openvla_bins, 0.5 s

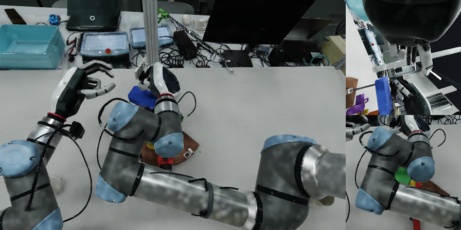R -115 -140 752, -86 -17 49, 41 -79 45, 19, tips -29 118 186, -30 152 188, -52 159 185, -19 106 114, -62 116 85. L -211 -123 625, 86 -43 -27, 26 83 -48, 59, tips -66 -93 182, -64 -170 185, -84 -159 173, -37 -102 119, -79 -117 77. Camera 844, 5 -50 -86

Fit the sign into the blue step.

128 131 132 128 128 128 0 128 128 128 128 128 128 128 128 128 128 128 128 128 128 128 128 128 128 128 128 128 147 128 128 128 128 128 128 128 128 128 128 128 128 128 128 128
